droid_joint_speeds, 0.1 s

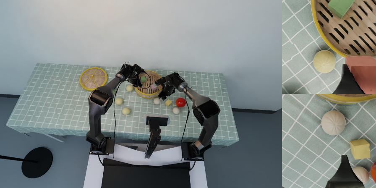R joints 29 108 -82 0 67 -7, 321 -109 115, 2 2 -100, 62 -79 -1, 47. L joints -25 112 -90 -3 57 17, 405 104 121, 20 -15 -97, -64 -77 -1, 33. Camera -168 43 1024, 48 2 -88, 6 -100 1

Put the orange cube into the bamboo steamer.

[0.00, 0.00, 0.00, 0.00, 0.00, 0.00, 0.52, -0.08, 0.26, -0.34, 0.00, 0.13, -0.15, 0.71]
